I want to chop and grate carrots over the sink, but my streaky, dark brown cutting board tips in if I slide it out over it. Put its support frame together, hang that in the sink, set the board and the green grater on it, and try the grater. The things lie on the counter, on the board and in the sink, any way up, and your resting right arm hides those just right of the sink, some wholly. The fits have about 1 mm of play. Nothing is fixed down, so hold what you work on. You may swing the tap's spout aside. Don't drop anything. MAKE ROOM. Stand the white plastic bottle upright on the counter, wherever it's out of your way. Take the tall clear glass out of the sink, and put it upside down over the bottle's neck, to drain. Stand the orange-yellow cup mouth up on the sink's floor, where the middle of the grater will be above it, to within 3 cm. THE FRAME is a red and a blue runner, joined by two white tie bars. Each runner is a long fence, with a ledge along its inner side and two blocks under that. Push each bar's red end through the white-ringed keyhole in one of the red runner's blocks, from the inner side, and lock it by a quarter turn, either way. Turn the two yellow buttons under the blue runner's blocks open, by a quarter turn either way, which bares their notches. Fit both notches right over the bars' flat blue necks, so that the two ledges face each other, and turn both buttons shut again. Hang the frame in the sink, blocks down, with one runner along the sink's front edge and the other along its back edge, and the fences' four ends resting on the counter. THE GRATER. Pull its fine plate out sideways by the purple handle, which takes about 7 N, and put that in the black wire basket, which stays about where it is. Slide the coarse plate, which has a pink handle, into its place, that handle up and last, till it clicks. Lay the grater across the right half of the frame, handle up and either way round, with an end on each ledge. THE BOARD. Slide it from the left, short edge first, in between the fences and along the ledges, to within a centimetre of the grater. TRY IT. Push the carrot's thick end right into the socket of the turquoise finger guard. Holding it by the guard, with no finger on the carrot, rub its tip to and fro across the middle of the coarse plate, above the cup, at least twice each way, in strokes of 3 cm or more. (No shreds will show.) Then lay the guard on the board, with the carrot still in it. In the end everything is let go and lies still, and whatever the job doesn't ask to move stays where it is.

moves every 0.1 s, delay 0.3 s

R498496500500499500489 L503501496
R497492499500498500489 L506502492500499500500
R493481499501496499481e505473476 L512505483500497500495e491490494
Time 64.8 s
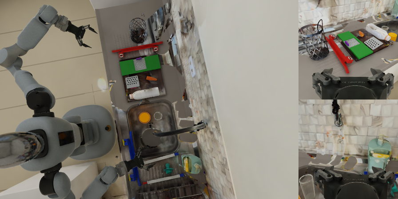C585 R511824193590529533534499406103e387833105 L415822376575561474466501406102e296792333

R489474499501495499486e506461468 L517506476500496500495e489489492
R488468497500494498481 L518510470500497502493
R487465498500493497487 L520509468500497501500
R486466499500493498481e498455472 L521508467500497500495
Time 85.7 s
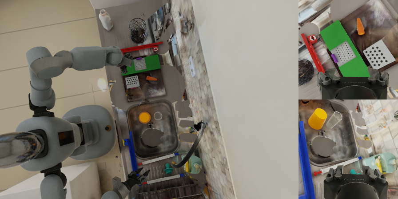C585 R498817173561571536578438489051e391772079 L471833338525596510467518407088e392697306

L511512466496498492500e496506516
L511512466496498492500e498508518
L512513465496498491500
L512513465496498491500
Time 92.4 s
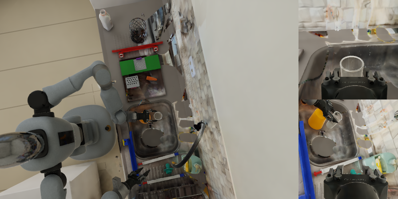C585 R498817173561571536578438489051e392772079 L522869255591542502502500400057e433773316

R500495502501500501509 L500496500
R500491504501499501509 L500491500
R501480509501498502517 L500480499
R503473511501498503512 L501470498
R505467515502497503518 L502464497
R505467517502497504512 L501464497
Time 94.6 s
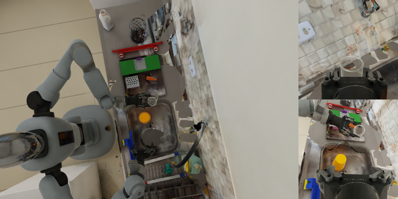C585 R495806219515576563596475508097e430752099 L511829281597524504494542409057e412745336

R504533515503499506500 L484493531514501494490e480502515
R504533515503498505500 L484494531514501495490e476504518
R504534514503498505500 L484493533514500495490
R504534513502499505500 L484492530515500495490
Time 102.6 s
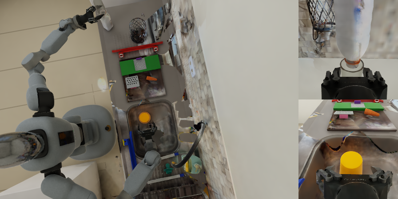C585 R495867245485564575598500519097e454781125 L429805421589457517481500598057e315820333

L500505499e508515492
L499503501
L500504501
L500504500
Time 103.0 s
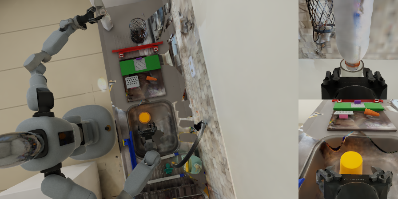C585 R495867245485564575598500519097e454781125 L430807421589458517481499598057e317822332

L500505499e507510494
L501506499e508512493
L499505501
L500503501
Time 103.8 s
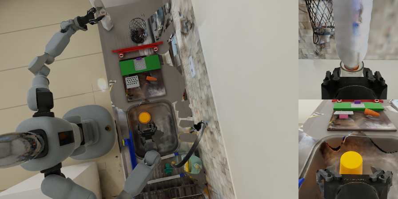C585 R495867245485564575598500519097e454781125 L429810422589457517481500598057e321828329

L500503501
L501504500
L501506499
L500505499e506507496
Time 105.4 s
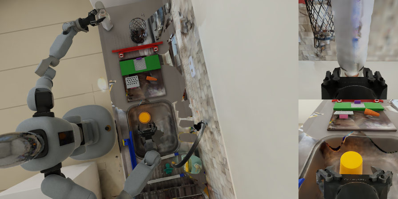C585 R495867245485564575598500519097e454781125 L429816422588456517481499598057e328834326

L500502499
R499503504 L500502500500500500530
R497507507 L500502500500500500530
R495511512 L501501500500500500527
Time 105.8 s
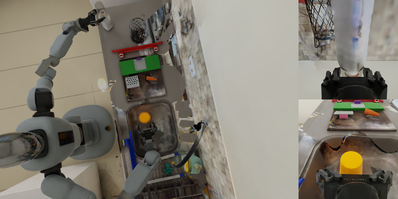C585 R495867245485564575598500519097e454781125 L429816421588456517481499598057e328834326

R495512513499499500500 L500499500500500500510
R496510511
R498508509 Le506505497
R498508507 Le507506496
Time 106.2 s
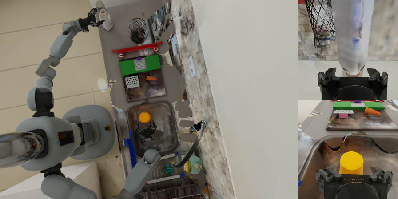C585 R495869248485564575598500519097e455783127 L429816421588456517481499598086e329835326

R498508506 L500498500
R498507505
R499505504
R499504504
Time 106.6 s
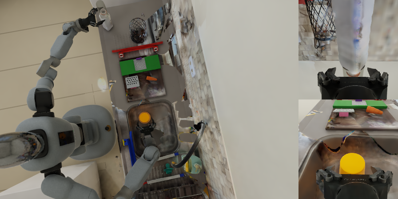C585 R494872252485565575598500520097e456784130 L429816422588456517481499598086e330836325

R499505505
R499505505
R499504503500500499460
R500502501500500499460 Le504503498
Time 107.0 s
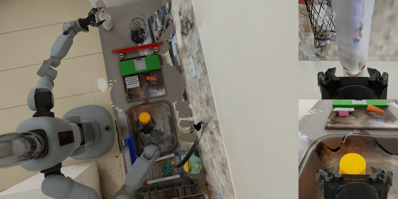C585 R493874253485565575598500519097e457785131 L430816421588456517481499598086e330836325

R498501501500499500460 Le504503498
R498501500500499500460
R499501500500500500460
R499501500500500500460
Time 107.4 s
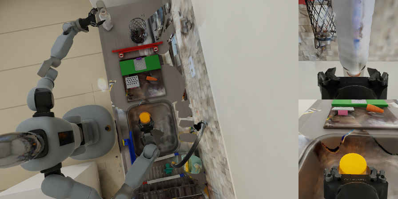C585 R494874254486565575598499519072e457786132 L430816421588456517481499598086e331836325

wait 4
R499496500 L496502499
R499492500 L492504498
R499481500 L483508497
R500470502 L476511496
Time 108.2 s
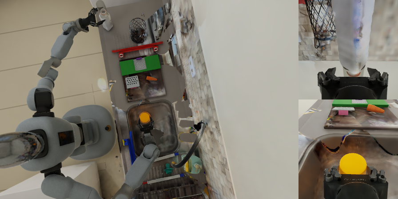C585 R493874254485565575598499520072e457785132 L429816421588456517481499598086e331837324

R501463503 L474510492500501501489
R500461503 L474508489500502502489
R498461503501501501490 L480501481501504503480
R497461505502502503490 L487496474502506504486
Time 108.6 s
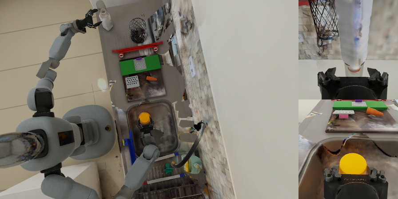C585 R493868253485565574598500519072e456782130 L423819419588456516482499598085e328837322

R495461507503504507490e496497491 L496495468502508505480e473489494
R494462508504506510490e495501491 L502496466502509505487e473486496
R492463513505508512490 L510501465501510506480
R490466515505508513490 L514501466500510506486
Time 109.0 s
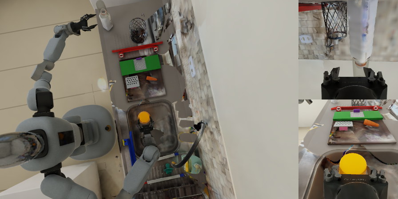C585 R493855254485564575599504516072e456777127 L416819411591460510488497599064e320836319

R488470520506508514490 L516502467500510506480
R489475523506509514490 L517503467500510506487e484482507
R486482526505509515490 L518504467500511506492e484479511
R484484529504509516490 L519504467500511507500
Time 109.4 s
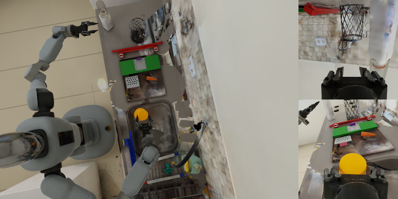C585 R490842259484556581598521505072e454778125 L419820398594467497501496600042e312831318

R483486532504508516490 L518504468500510507500
R483486532504508516490 L518504468500510506500
R483487531504508516490e505502512 L518503467499510506500e491478514
R482486531504507516490e506499513 L518504467499510507500e490474516
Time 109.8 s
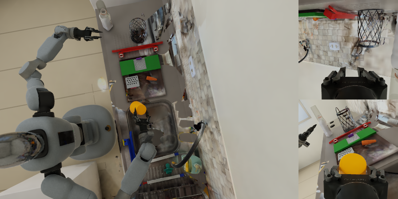C585 R486835269485547587590542493072e455782126 L425821385596475484516497599032e307825321

R484488530503507516490 L517505467500510507500
R484486530503507517490 L517504467500510506500
R483486530503507517490 L517504467500510507500
R484485531502507517490e506503517 L517503467500509507500e499476518
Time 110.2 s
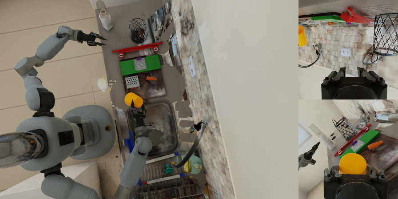C585 R481831281486539591576563485072e456785131 L432823373594484471529500596032e304818325

R484485531502506517490e506501518 L516502467500509506500e499473519
R484486530502506516490 L516504466500510507500
R485486528502506516490 L516504467499509507500
R484486526502505516490 L516504467500509506500
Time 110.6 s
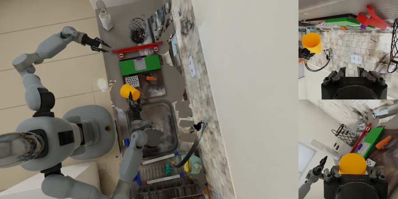C585 R476827293487533594555581479072e458789137 L439824360591492459541503591032e305812330

R489488519501504511490 L515504466500509506500e509478519
R492490513501502507490 L515503467500509507500e510474521
R495493507501501504490 L514504467500509507500
R497495504 L512504471500508506500
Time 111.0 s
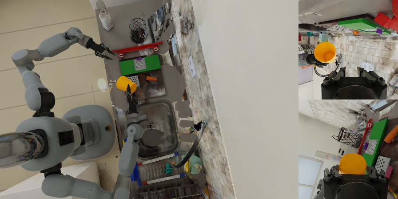C585 R471824303489529595534591476072e459792143 L445825347586499448552508585032e307805336

R499496501 L508502479500505504500
R498495501 L507501484500504503500
R498496501 L506502485500504503500e508486510
R498496501e499505500 L506502487500503503500e508485510
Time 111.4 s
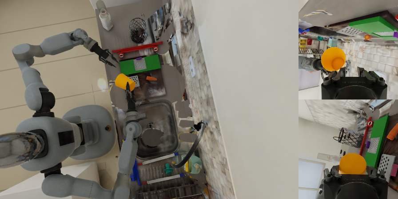C585 R470823305489528595529593476072e460793145 L450826335579507439560513579032e311798343

R499497501e498506500 L504502489500503502500
R499498501 L503502492500502502500
L503501494
L503501494500501501500
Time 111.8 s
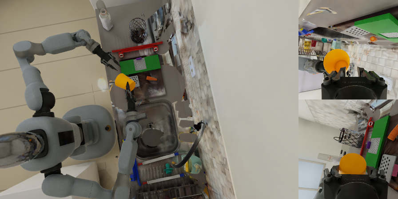C585 R470822306490527596529593477072e459793145 L452827330576509435563515576032e314794346

L502501494500502501500
L502501494
L503500494500502501500
L502501496
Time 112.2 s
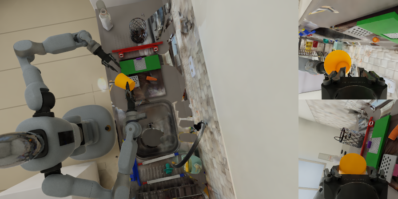C585 R470821306489527596529593477072e459794145 L453827327574511434564516575032e315793347

L501500498
hold
hold
L505501498501501501500
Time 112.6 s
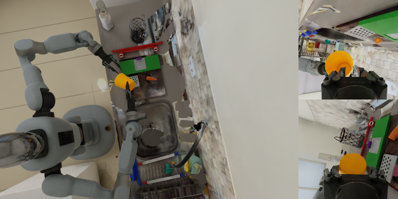C585 R470821306489527596529593477072e459794145 L454827325573511432566517573032e317792348

L510501495501502501500
L515501492501503500500
L514503492
L511503494501501500500
L508502494e511490507
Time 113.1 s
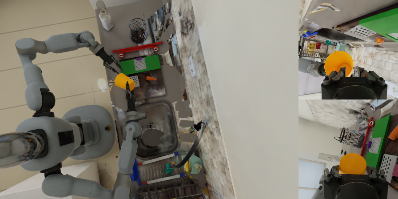C585 R470821306489527596529593477072e459794145 L456827323571512431567516572032e319791350

L508501495e509490506
L505503495
L504502495
L504500496
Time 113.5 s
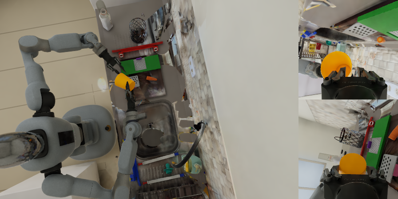C585 R470821306489527596529593477072e459794145 L461828321570513430568516571032e324788353

L504500495
L504500495
L504500495
L503500497500501500469
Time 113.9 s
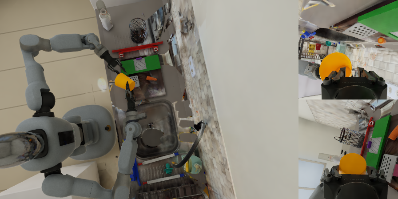C585 R470821306489527596529593477072e459794145 L462829319570513430568516571032e326786354

L502500499500501500469
L501500501501500500480
hold
hold
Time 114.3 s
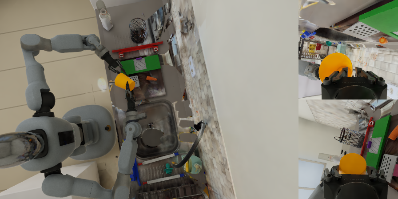C585 R469821306489527596529593477073e459794145 L463829318570513430569516571014e327785355

hold
hold
hold
hold
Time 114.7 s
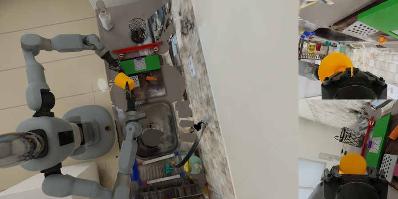C585 R469821306489527596529593477073e459794145 L464829318570513430569515571005e327785355

hold
R501500499500500499527
R501500499500500499527
R500500499500500500523
R498499501500499500509
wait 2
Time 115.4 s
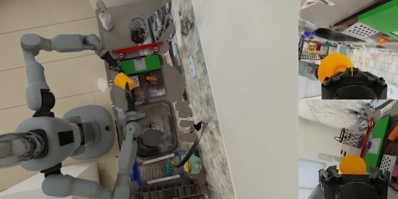C585 R470822306490527596529593477093e459794145 L463829318570514430569516571004e327785355

hold
hold
R501499495
R502498491
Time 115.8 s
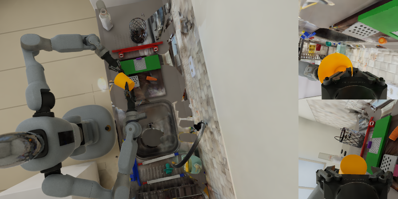C585 R469821306489527596529593477098e459794145 L463829318570514430569515571004e327785355

R504495481
R500490475
R504485472501495499500
R506481472501492499500
R514480472501491497500 L502501496499499502498
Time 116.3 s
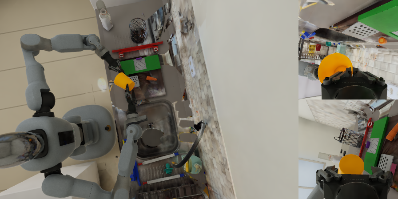C585 R471821301489528595529593476098e459793141 L463829318570514430569515571004e327785355

R518480471501490496500 L504502491498497505498
R519483470500491494500 L506504481497495510498
R519485469500492493500e505425496 L508506473497494514498
R516491466498493491500e501418497 L509505466496493516498
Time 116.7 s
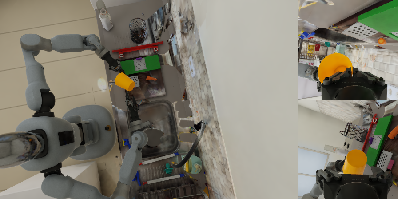C585 R472813288474527593535592483098e458783134 L465830317571515431566518573004e327785354

R517496464496494489500 L510504464495493516498e503488503
R513496464498494489500 L509506463495493516498e509484506
R513496463499495489500 L509508463496493517498
R512496463499496489500e489475487 L508507463496493517498
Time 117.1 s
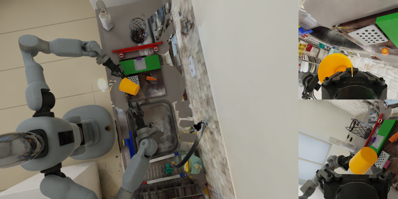C585 R476807276467530589547588488098e458763132 L469833308574528439550536578004e326784354

R511495464499496489500e488476487 L509506462496494517498
R510496464498497488500 L509506463496494517498
R509497464498497488500 L509508464496493517498
R505498464499497488500 L509509465497493517498
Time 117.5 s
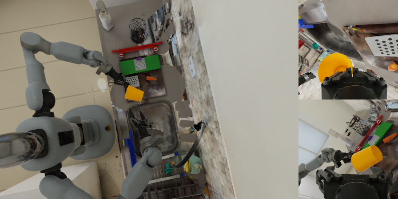C585 R479806263465535587559580491098e454753128 L473836297573541446532549581004e332779357

R502499465499497489500e484481483 L509508465497493517498
R502500465499497488500e482478484 L509508467497493517498
R502501464498497487500 L510508467497493517498e554481497
R501501464498498488500 L510509468496492517498e553488494
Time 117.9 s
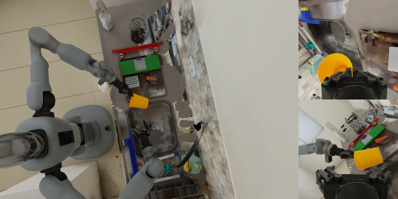C585 R483805249468543584573568492098e449747121 L478839284567556452508559580004e350768360

R501502465498499487500 L512508469496492517498
R500502466498498487500e476488479 L513508471497492517498
R499503466498498487500e475488480 L515508472497492516498
R499505464497499486500 L514509472497491516498e549496481
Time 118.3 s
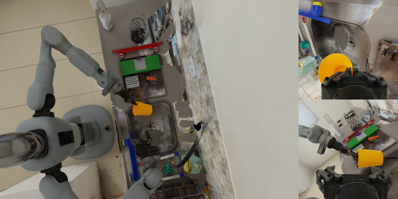C585 R485805234474552582584553493098e441742113 L482843270556570455483563576004e372759358

R499504465497500487500 L515508473496491516498e546501480
R498504466497500487500 L515507471496491517498
R498505467497499486500 L517508473497491517498
R498506467497499486500 L517507472496491516498
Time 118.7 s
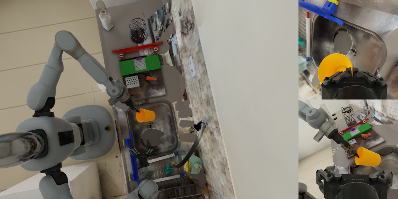C585 R487807219484559579593535492098e431739105 L486846258543580458458559569004e393753351

R498505467497500486500 L517508473496491516498e537513474
R498505467496500486500 L517508473496491516498e536517473
R497506468496500486500 L517508471496490517498
R497506469496500485500 L517508472496490517498
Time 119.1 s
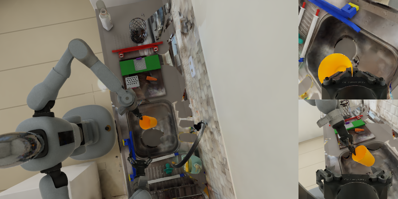C585 R488809205496566575598515491098e419743095 L490850246527587458437549560004e411753340

R497507469496500485500 L518507472496490516498
R496507470496501486500 L518508474496490516498
R495507470496501486500 L518508473496490517498e527526464
R495507473496501486500 L517510476497491515498e523528466
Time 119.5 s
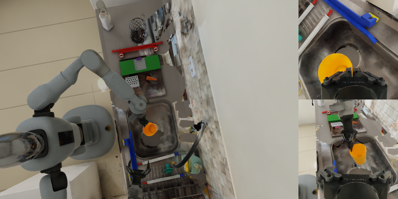C585 R488812190512571570599493490098e406752086 L494853233510589455419533549004e424759327

R496507475496501486500 L516511477497491513498
R495505484498500490500 L512515486498494509498
R496501491499500493500 L508518493498496505498
R498500497499500496500 L504520500
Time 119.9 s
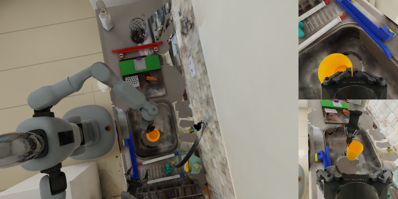C585 R488817174530573562595470490098e392772080 L499857221494587451408513536004e434768313

R497499502 L502519500
R498499503 L501515499e500515498
R498499502e499496499 L500513499e500514499
R499499502 L500510498
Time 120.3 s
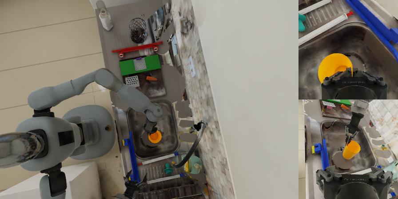C585 R488817171534571561593465489098e386782079 L501863219492586449406510532004e437773308

R498500502 L501509500
R498500502 L501507499
L500507499
L500505499
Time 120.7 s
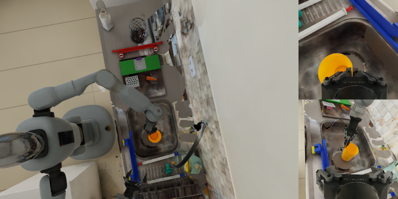C585 R487817172534571561593465489098e386781079 L501868219491586449406510532004e437777307

L500505500
L500506500
L500507500
L500505499e499508500
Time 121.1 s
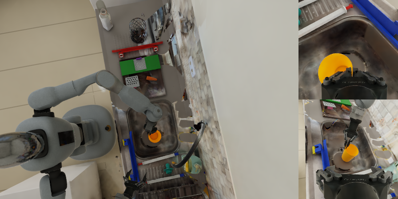C585 R487817172534571561593464490098e386781079 L501870219491586449406510532004e437778307

L500502499e499507500
hold
hold
hold
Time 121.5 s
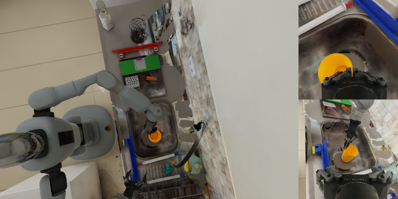C585 R487817172534571561593464490098e386781079 L501872219492586450406510533004e437780307

hold
L500500500500500500528
L500500500500500500528
L500500500500500500522
L500500500500500500506
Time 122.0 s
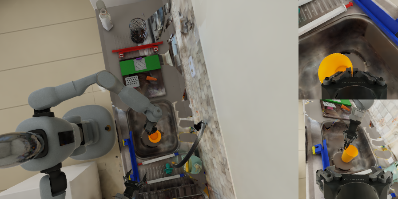C585 R487817172534571561593464490098e386781079 L501872219492586449406510532006e437781307

hold
hold
hold
R501500505501500499491 L501496503
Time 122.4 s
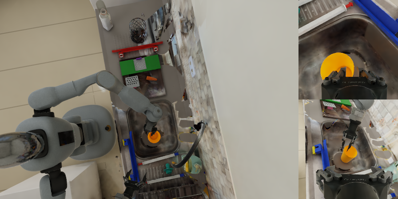C585 R487817172534571561593464490098e386781079 L501872219492586449406510532030e437780307

R501499510502500498491 L501492505
R499498520504499497484 L502484511
R499496528506499496488 L501477514
R499497533507499496483 L499478520501500500505
R499497534507499495488 L496481524502499500505
R499498535507499495483 L492487528502498501508
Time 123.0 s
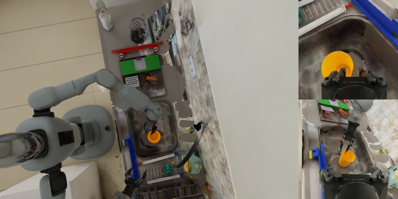C585 R488815178537567565591461487085e386781079 L502868222491586450406509532030e436779309

R498499536507499495488 L490490531503498501506e487495523
R498500535507499495483 L488493532503499502508
R497500535507499495488 L488492529502499502506
R498501535507500495492 L489493531502498501508
